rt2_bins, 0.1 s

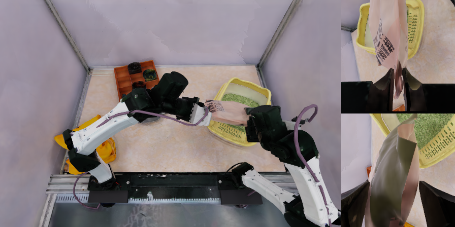R 174 -297 330, 73 -25 -64, -67 -12 -73, 74. L 182 -106 372, 6 -84 -53, -81 28 -52, 10. Camera -166 -16 970, 50 3 -87, 0 -100 -3

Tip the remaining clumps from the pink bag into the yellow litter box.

0 125 115 125 125 126 112 160 133 113 124 126 125 115 255
